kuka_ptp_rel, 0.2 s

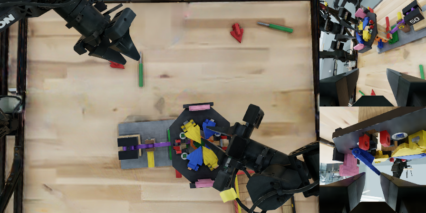R joints 21 75 48 -13 39 27, -25 -91 204, 37 78 -51, -91 43 -1, 24. L joints 41 105 94 -66 56 -40, 139 83 248, -55 -64 -54, 0 64 -77, 50. Camera 3 -4 870, 5 3 -100, 0 -100 -3

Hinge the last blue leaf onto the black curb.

R: PTP_REL {A1 0.48, A2 0.85, A3 0.58, A4 0.02, A5 0.37, A6 0.40}
R: GRIP(24.1)
L: GRIP(50.3)
